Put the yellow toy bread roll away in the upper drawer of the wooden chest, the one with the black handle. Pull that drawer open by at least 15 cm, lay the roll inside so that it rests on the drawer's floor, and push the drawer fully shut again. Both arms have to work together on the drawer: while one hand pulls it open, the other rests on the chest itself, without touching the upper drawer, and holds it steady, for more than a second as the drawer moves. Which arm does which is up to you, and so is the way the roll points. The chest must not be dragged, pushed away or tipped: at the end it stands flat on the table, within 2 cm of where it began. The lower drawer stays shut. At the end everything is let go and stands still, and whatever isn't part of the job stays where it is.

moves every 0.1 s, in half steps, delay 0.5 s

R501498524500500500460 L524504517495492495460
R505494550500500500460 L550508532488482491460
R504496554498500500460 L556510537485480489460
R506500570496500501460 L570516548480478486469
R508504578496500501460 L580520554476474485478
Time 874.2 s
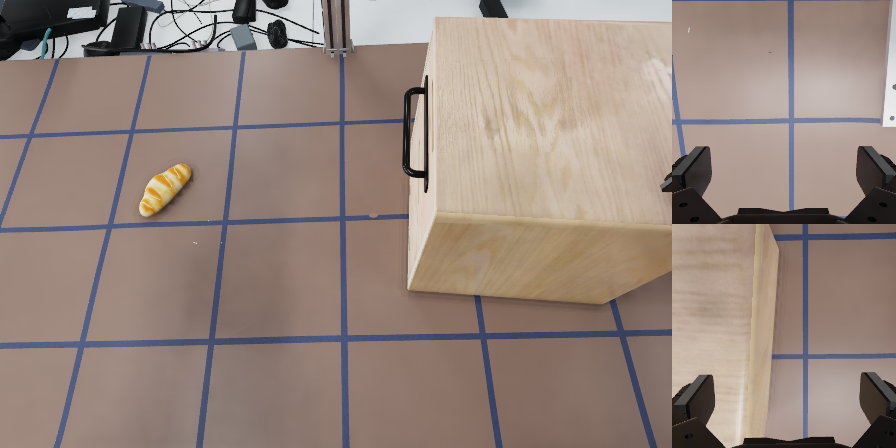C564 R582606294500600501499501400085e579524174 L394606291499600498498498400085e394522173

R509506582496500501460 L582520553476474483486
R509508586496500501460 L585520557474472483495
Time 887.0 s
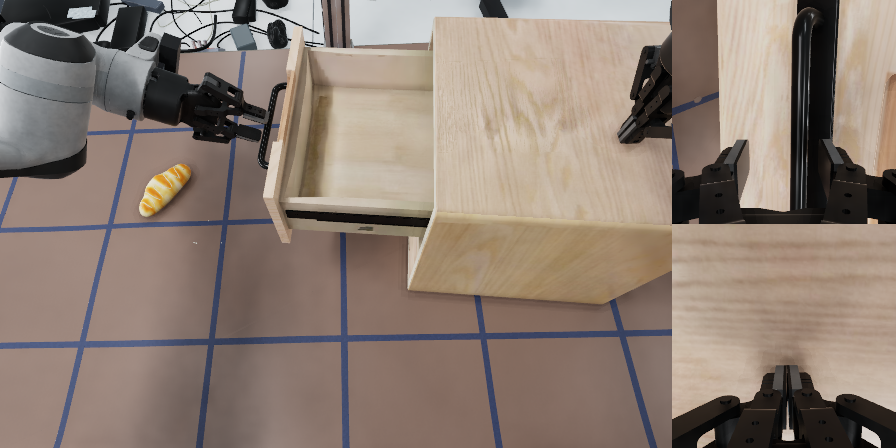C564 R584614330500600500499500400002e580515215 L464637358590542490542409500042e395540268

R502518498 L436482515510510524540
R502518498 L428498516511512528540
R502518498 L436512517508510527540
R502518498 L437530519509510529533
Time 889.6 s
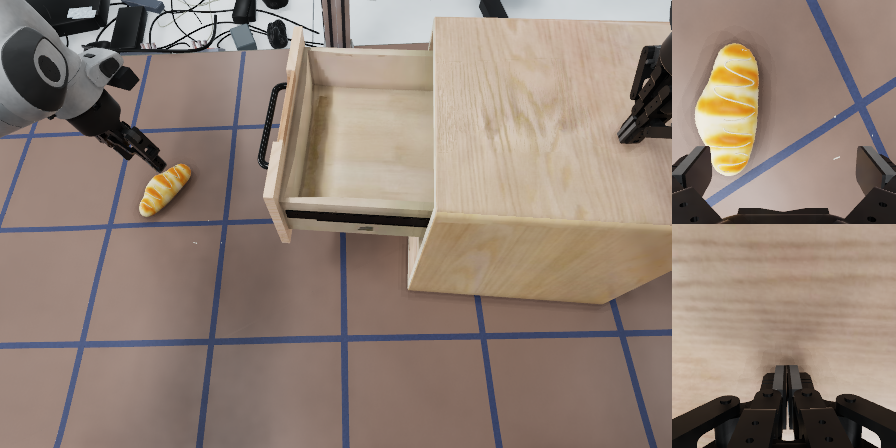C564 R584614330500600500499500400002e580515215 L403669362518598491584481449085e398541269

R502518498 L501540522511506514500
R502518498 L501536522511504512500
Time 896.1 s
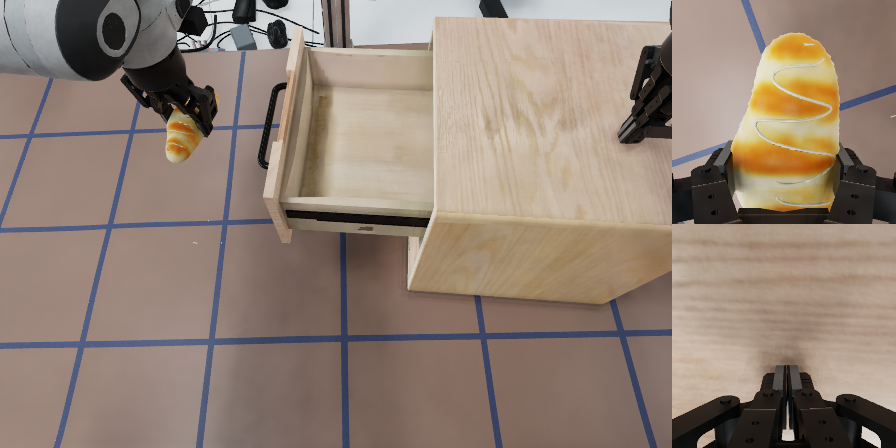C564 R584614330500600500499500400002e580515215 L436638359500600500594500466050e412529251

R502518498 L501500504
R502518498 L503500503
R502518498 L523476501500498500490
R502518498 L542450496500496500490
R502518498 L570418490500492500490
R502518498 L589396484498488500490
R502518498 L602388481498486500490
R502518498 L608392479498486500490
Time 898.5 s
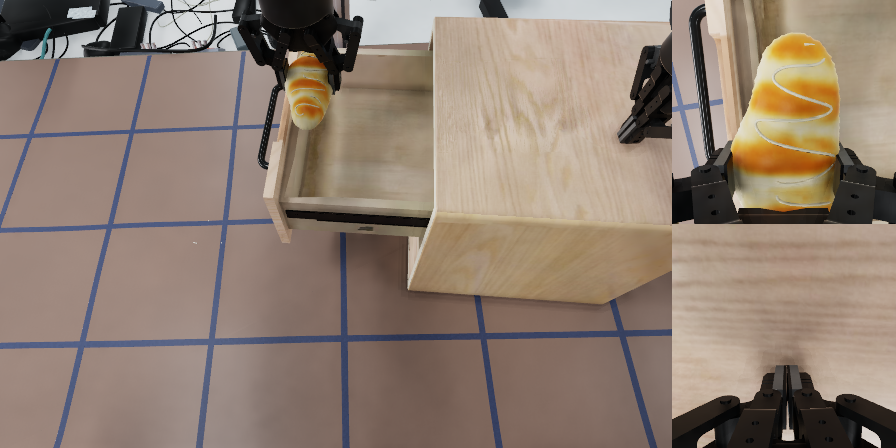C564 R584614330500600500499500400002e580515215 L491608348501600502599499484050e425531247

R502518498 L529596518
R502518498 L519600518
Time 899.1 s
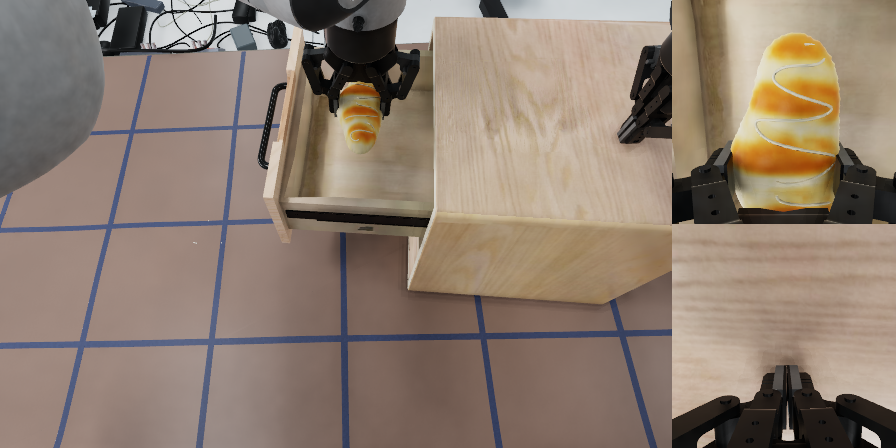C564 R584614330500600500499500400002e580515215 L504623347499600500599501488050e433539252

R502518498 L510564506499498494490
R502518498 L512550506499498494490
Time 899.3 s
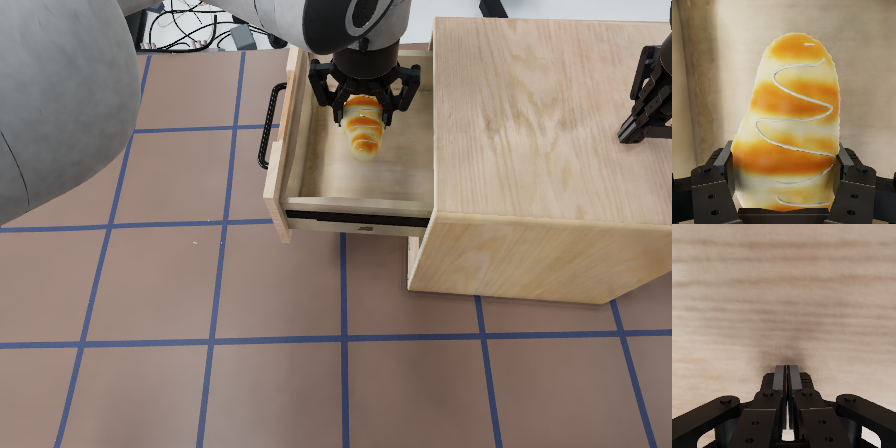C564 R584614330500600500499500400002e580515215 L504628347498600501599502488050e435541253

R502518498 L512540506498496492490
R502518498 L512528506498496492490
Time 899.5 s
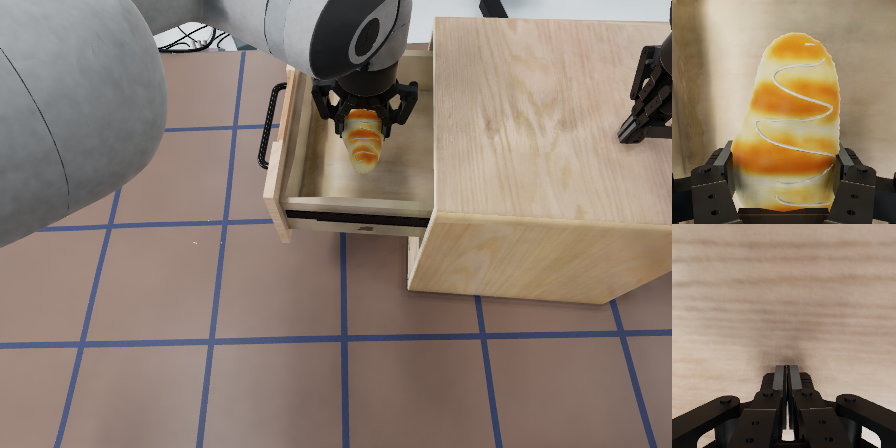C564 R584614330500600500499500400002e580515215 L504635348498600501599502488050e436543254

R502518498 L512522506498496492490
R502518498 L510516506498498492490
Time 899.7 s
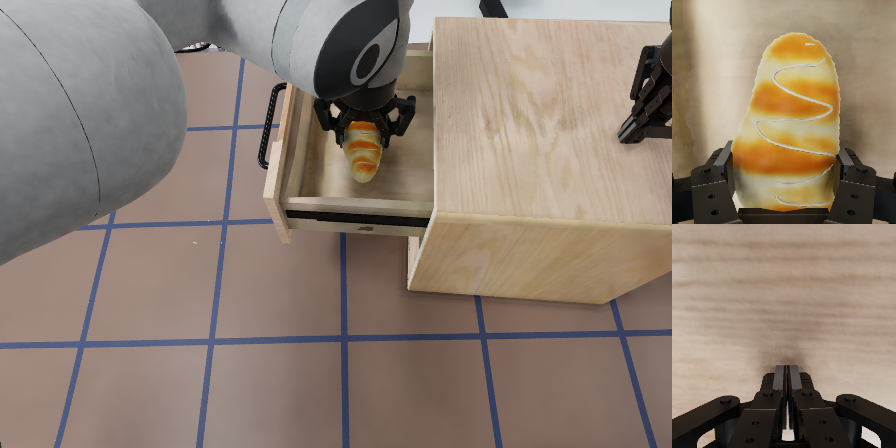C564 R584614330500600500499500400002e580515215 L504640348497600501599503487050e437544254

R502518498 L510516506501498494490
R502518498 L510514506499498494520
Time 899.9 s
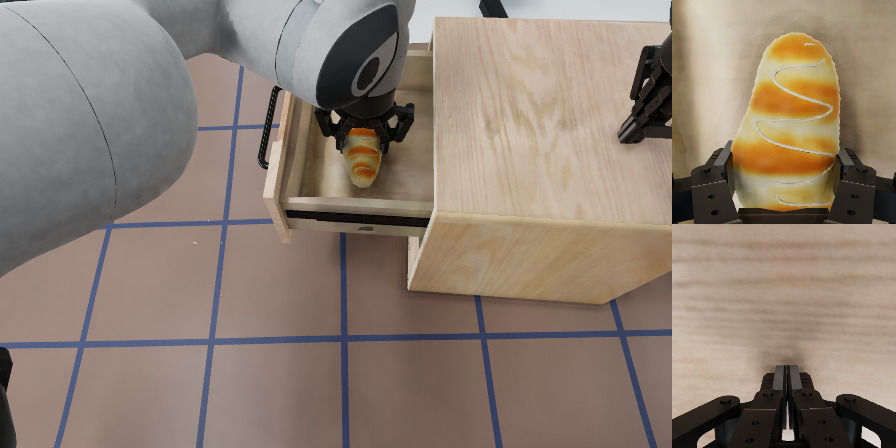C564 R584614330500600500499500400002e580515215 L504643348497600501599503487050e437545255

R502518498 L510514506499498494520
R502518498 L510500506499498494520
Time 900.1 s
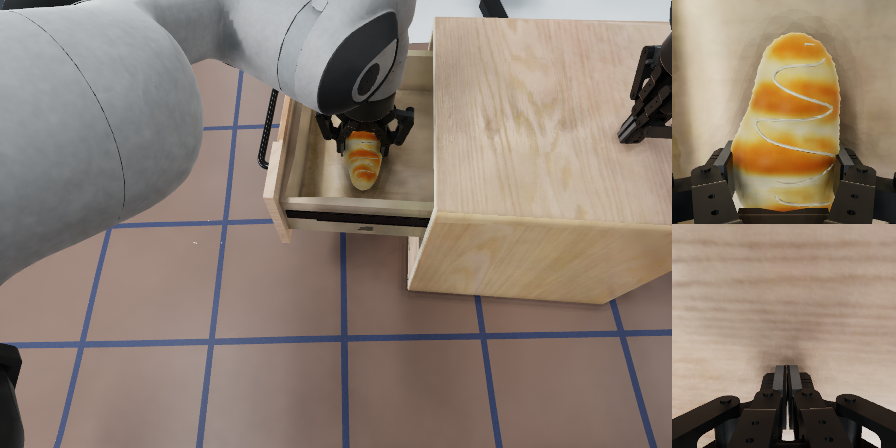C564 R584614330500600500499500400002e580515215 L504644348497600501599503488050e437545255

R502518498 L508486506499498494514
R502518498 L506446507499498494506
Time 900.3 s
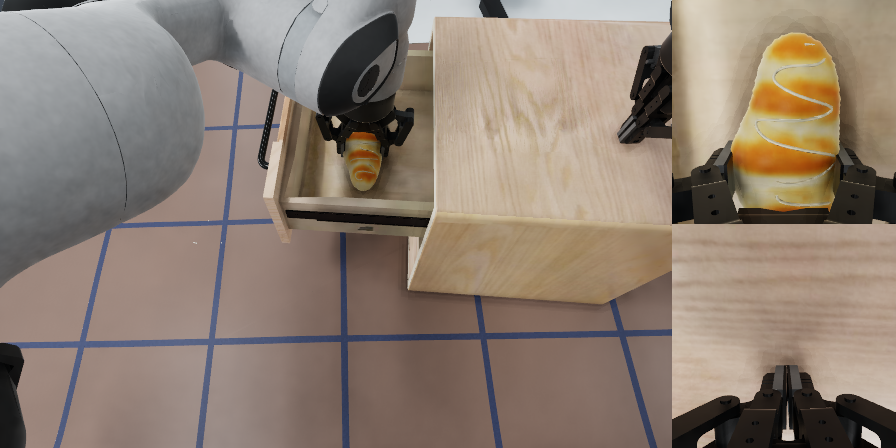C564 R584614330500600500499500400002e580515215 L504644348497600501599503488050e437545255

R502518498 L503408505499498494500
R502518498 L491368504497498495500
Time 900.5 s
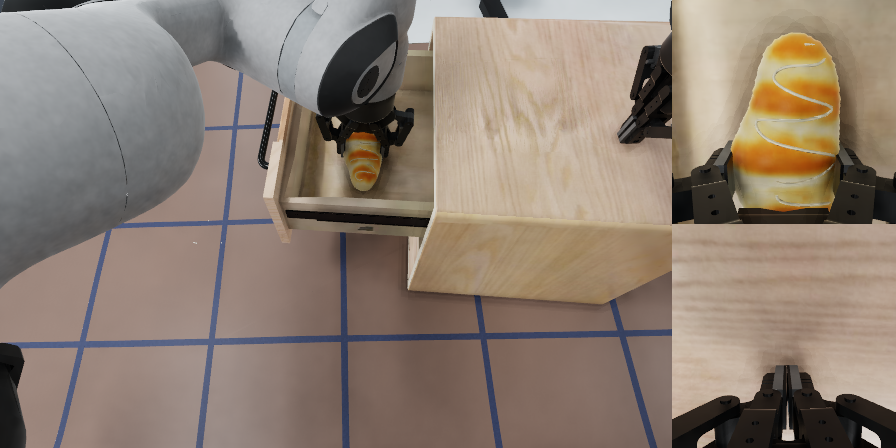C564 R584614330500600500499500400002e580515215 L504644348497600501599503488056e437545255

R502518498 L479344499
R502518498 L463346498
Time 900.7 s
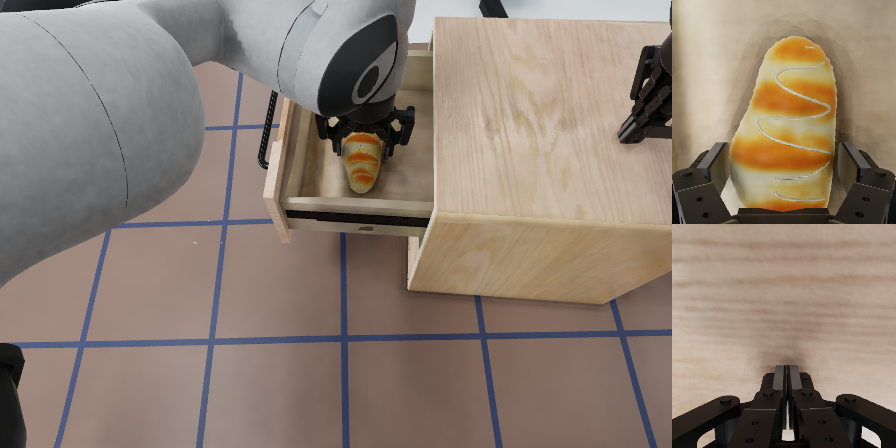C564 R584614330500600500499500400002e580515215 L504644348498600501599503488070e437545255

R502518498 L451356499
R502518498 L459408499
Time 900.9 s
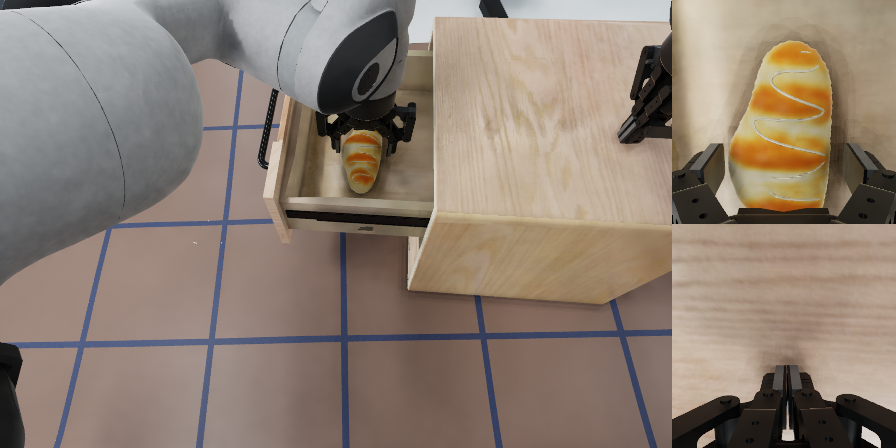C564 R584614330500600500499500400002e580515215 L505641349499600502599501488070e437544255

R502518498 L469452499
R502518498 L483488498
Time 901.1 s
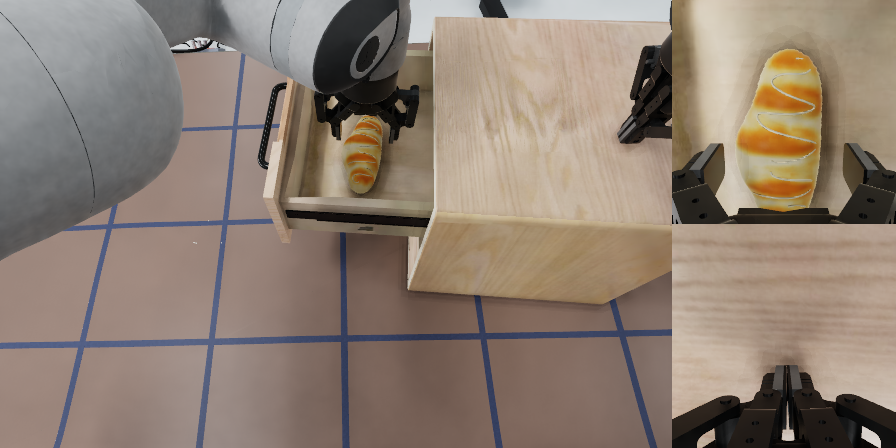C564 R584614330500600500499500400002e580515215 L504627349500600502599500489070e434541253

R502518498 L491506498497504503500
R502518498 L493508497497504503500
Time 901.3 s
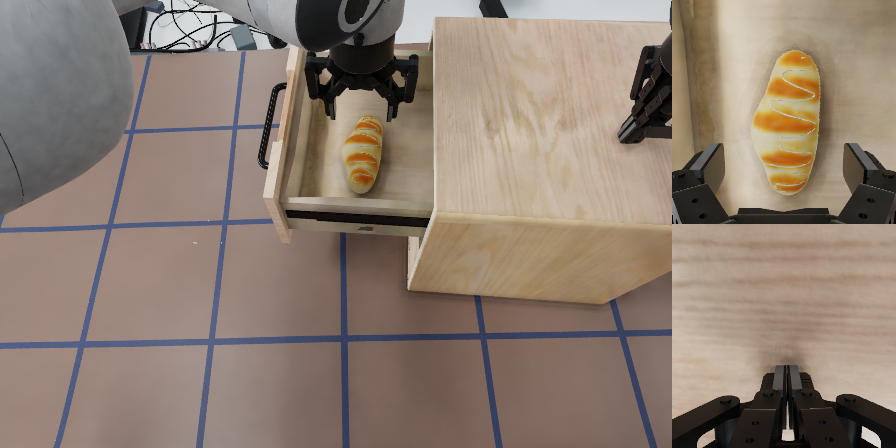C564 R584614330500600500499500400002e580515215 L502618349501600502599499490070e432538252

R502518498 L493506497497504503500
R502518498 L494504499
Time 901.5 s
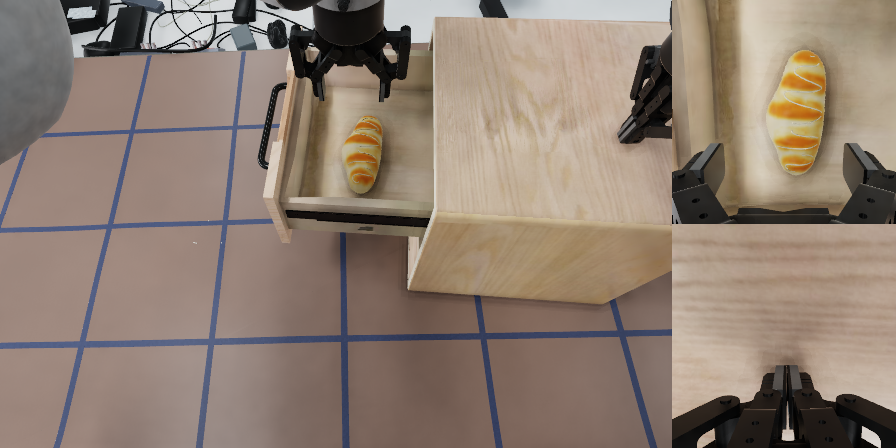C564 R584614330500600500499500400002e580515215 L499612349502600502600498491070e430536251

R502518498 L496502501
R502518498 L497500505
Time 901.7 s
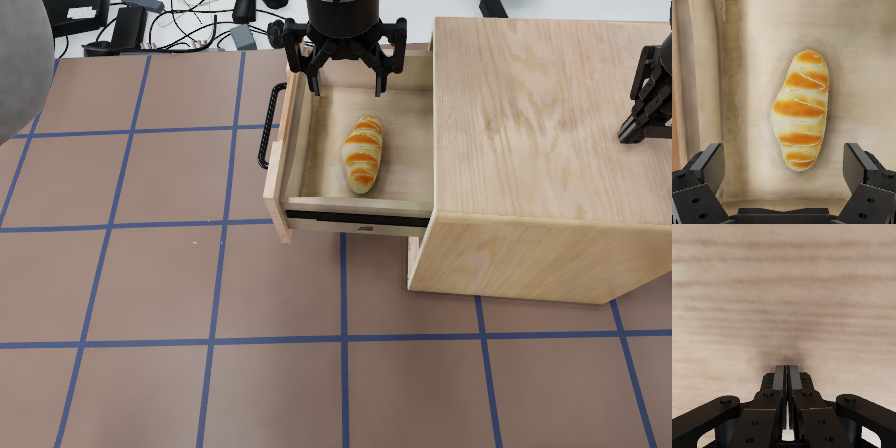C564 R584614330500600500499500400002e580515215 L499612349502600502600498491070e429536251

R502518498 L499498504
R502518498 L499498504
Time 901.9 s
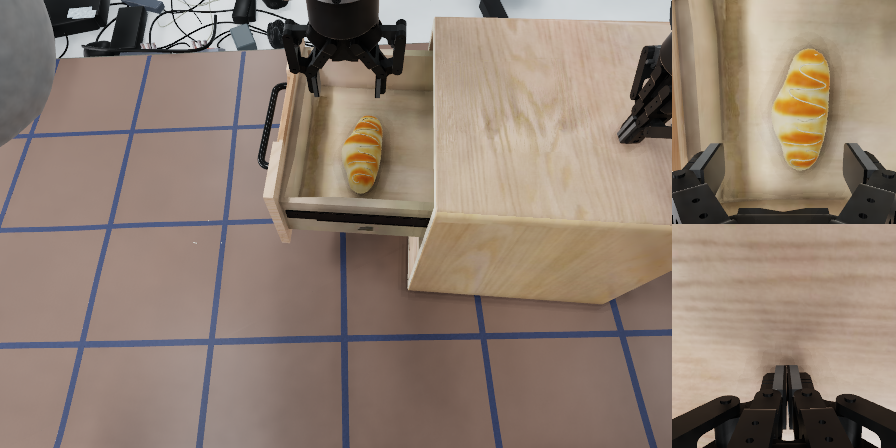C564 R584614330500600500499500400002e580515215 L499612349501600501599499490070e429536251

R502518498 L501498504
R502518498 L501498504
